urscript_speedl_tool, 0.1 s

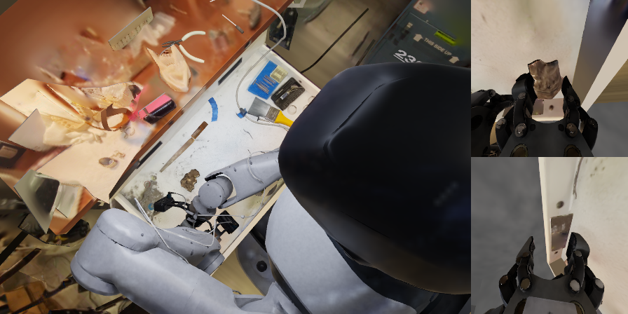R -196 1018 -99, -59 50 -64, 33 87 37, 67. L -85 1057 -112, 0 100 0, 69 -1 -72, 48. Camera 1073, 0 98 18, 100 0 0

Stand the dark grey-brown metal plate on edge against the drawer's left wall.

speedl(in_tool([0.002, -0.005, 0.002, 0.00, 0.00, 0.00]), a=5) # right
rq_move(112) # right
speedl(in_tool([0.000, 0.000, 0.000, 0.00, 0.00, 0.00]), a=5) # left
rq_move(245) # left
